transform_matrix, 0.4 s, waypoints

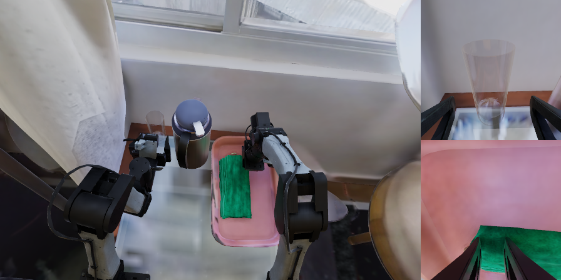R 417 -146 25, 13 15 -98, -99 -6 -14, 28. L 444 180 91, 99 -1 -14, -1 -100 -1, 85. Camera 1 -1 922, 48 -1 -88, 7 -100 5
right matrix: 0.077 -0.989 0.126 0.417 -0.987 -0.058 0.149 -0.146 -0.140 -0.136 -0.981 0.025; gripper: 0.028
left matrix: 0.138 -0.010 0.990 0.444 -0.013 -1.000 -0.008 0.180 0.990 -0.012 -0.138 0.091; gripper: 0.085

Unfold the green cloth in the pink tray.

right matrix: 0.087 -0.985 0.146 0.424 -0.986 -0.064 0.154 -0.144 -0.142 -0.157 -0.977 0.020
left matrix: 0.034 -0.011 0.999 0.473 0.001 -1.000 -0.011 0.179 0.999 0.001 -0.034 0.108
